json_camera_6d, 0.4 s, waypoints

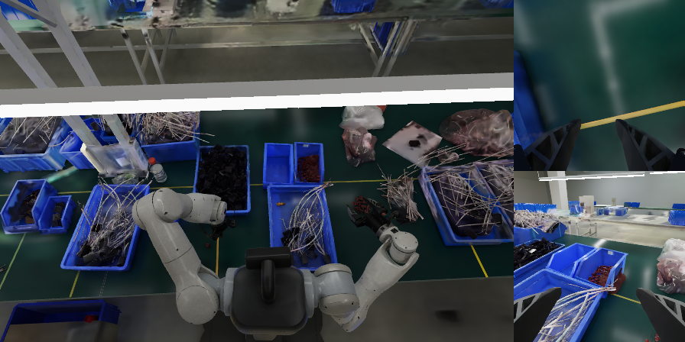R 421 140 1163, -41 -56 72, 90 -36 23, 82. L -164 282 1302, 5 54 84, -22 82 -52, 39. Camera 1321, -1 -56 -83
{"right": {"position": [0.421, 0.140, 1.163], "rotation": [-0.131, -0.742, -0.658, 0.903, -0.363, 0.229], "gripper": 0.082}, "left": {"position": [-0.164, 0.282, 1.302], "rotation": [0.973, 0.160, -0.166, -0.224, 0.825, -0.519], "gripper": 0.039}}

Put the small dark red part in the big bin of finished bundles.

{"right": {"position": [0.421, 0.140, 1.163], "rotation": [-0.131, -0.742, -0.658, 0.903, -0.363, 0.229], "gripper": 0.082}, "left": {"position": [-0.224, 0.327, 1.303], "rotation": [0.962, 0.218, -0.166, -0.273, 0.802, -0.532], "gripper": 0.039}}
